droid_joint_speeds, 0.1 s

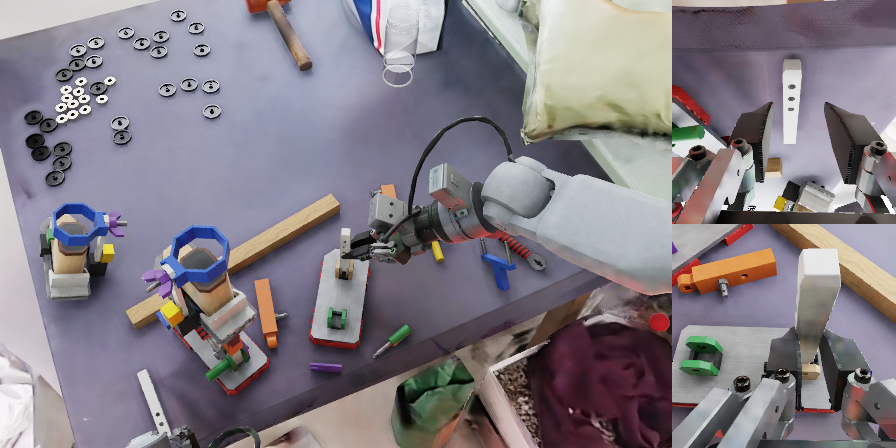R joints -4 39 -53 64 52 -3 -39, 612 -200 86, 40 66 -64, 86 -52 0, 15. L joints 17 -44 50 -112 71 -16 70, 457 155 59, 50 4 -87, -5 100 2, 36. Camera 107 52 1030, 50 -23 -84, -42 -91 0

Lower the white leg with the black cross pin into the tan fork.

[0.00, 0.00, 0.00, 0.00, 0.00, 0.00, 0.00, 0.70, 0.00, 0.00, 0.00, 0.00, 0.00, 0.00, 0.00, 0.65]
